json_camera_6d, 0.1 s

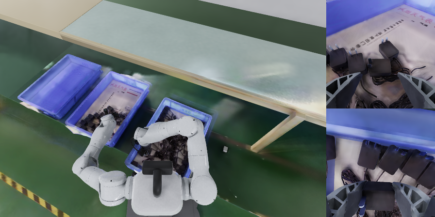R -112 308 1226, 0 57 82, 33 -77 54, 45. L -445 53 1392, -29 -18 94, 92 -33 22, 60. Camera 1251, 1 -55 -84
{"right": {"position": [-0.112, 0.308, 1.226], "rotation": [-0.945, -0.267, 0.187, 0.326, -0.774, 0.542], "gripper": 0.045}, "left": {"position": [-0.445, 0.053, 1.392], "rotation": [-0.270, -0.927, -0.259, 0.918, -0.329, 0.220], "gripper": 0.060}}

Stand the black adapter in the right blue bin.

{"right": {"position": [-0.110, 0.308, 1.234], "rotation": [-0.948, -0.258, 0.188, 0.319, -0.788, 0.527], "gripper": 0.032}, "left": {"position": [-0.445, 0.070, 1.412], "rotation": [-0.271, -0.929, -0.251, 0.918, -0.328, 0.223], "gripper": 0.060}}
